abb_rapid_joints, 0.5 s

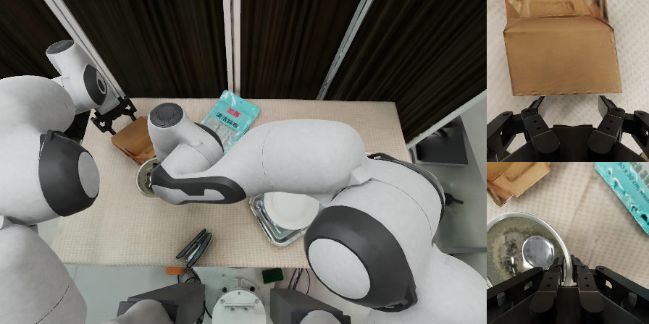R joints 4 39 43 -110 -26 141 -3, 441 210 85, -6 15 -99, 29 -94 -16, 8. L joints 10 40 9 -96 -11 126 114, 617 434 53, -12 -10 -99, -72 70 2, 70. Camera 182 -13 877, 37 2 -93, 6 -100 1
T_ROB_R: MoveAbsJ [3.8,39.1,42.6,-110.1,-26.2,140.6,-2.7], vmax, fine, tool0;
T_ROB_R: g_MoveTo 8.2;
T_ROB_L: MoveAbsJ [9.6,39.9,9.1,-95.7,-11.3,126.4,113.6], vmax, fine, tool0;
T_ROB_L: g_MoveTo 69.8;

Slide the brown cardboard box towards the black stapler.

T_ROB_R: MoveAbsJ [-10.6,28.2,49.2,-125.2,-21.3,145.6,-11.2], vmax, fine, tool0;
T_ROB_R: g_MoveTo 0.1;
T_ROB_L: MoveAbsJ [9.4,42.5,7.7,-95.8,-11.4,130.0,115.9], vmax, fine, tool0;
T_ROB_L: g_MoveTo 70.0;
